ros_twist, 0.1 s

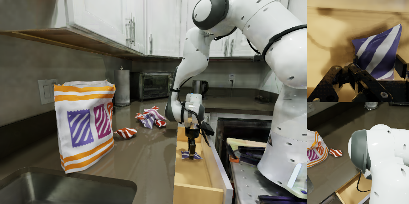R 312 -248 -152, 0 0 -100, -23 97 0, 64. Camera 237 528 308, 35 -91 -21, -93 -36 1

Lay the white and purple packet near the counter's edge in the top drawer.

twist: {linear: {x: -0.002, y: -0.001, z: -0.004}, angular: {x: 0.00, y: 0.00, z: 0.00}}
gripper: {position: 0.023}
